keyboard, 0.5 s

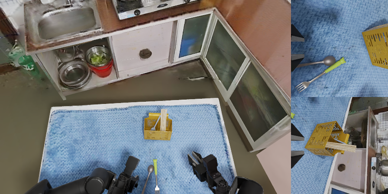R 207 1049 285, -41 50 77, 89 0 47, 18. L -69 1145 213, 22 89 39, 89 -3 -45, 23. Camera 1285, -1 87 50, 100 1 0

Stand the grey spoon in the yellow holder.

L> d18 f33 s27 k10 q3 j5
